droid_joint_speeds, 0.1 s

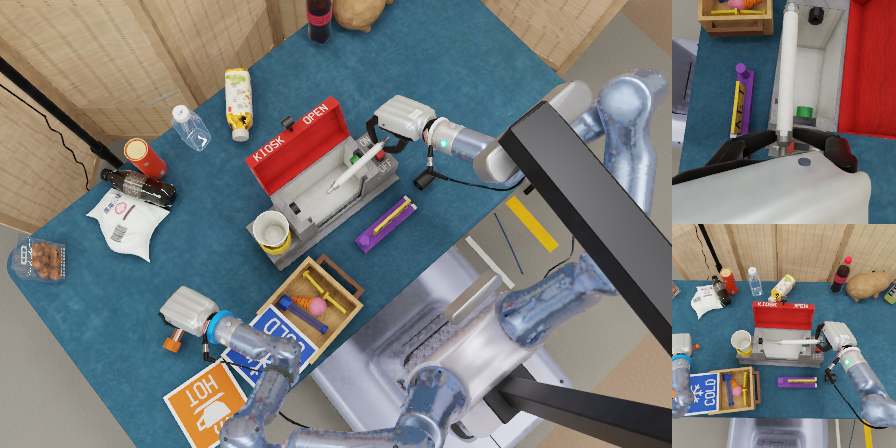R joints 79 -44 8 -124 4 50 -25, 440 -144 238, -4 42 -91, 100 9 0, 15, tips -2 82 128, 0 121 134, -11 89 83, -29 88 79, -49 93 78. L joints -42 -82 -17 -92 10 73 67, 468 390 66, 13 9 -99, 95 27 15, 27, tips 8 70 133, 10 120 140, 16 85 84, 33 86 78, 51 92 73. Camera 204 194 1292, 16 -15 -98, -66 -75 1

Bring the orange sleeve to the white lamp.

[0.00, 0.00, 0.00, 0.00, 0.00, 0.00, 0.00, 1.00, 0.000, 0.000, 0.000, 0.000, 0.000, 0.000, 0.000, 0.000, 0.000, 0.000, 0.000, 0.000, 0.000, 0.000, 0.000, -0.12, -0.08, -0.11, 0.17, -0.34, 0.07, 0.15, 0.68, 0.000, 0.000, 0.000, 0.000, 0.000, 0.000, 0.000, 0.000, 0.000, 0.000, 0.000, 0.000, 0.000, 0.000, 0.000]
